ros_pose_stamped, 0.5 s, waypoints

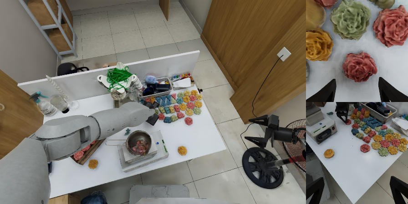R 395 -386 295, 39 73 -56, 88 -47 1, 89. L 549 76 34, 12 -7 -99, -53 -85 0, 58. Base. Head 0 60. Camera 160 59 956, 50 0 -87, 0 -100 0
right_pose: {position: {x: 0.3950, y: -0.3857, z: 0.2946}, orientation: {x: -0.757, y: -0.458, z: -0.401, w: 0.238}}
right_gripper: {position: 0.0891}
left_pose: {position: {x: 0.5493, y: 0.0759, z: 0.0340}, orientation: {x: 0.958, y: -0.277, z: 0.066, w: 0.018}}
left_gripper: {position: 0.0576}
base: {forward: 0.0000, left: 0.0000, turn_left: 0.000}
head: {pan: 0.000, tilt: 1.052}

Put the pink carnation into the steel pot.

right_pose: {position: {x: 0.3951, y: -0.3857, z: 0.2948}, orientation: {x: -0.757, y: -0.458, z: -0.401, w: 0.238}}
left_pose: {position: {x: 0.5530, y: 0.0614, z: 0.0564}, orientation: {x: 0.936, y: -0.346, z: 0.059, w: 0.029}}
left_gripper: {position: 0.0415}
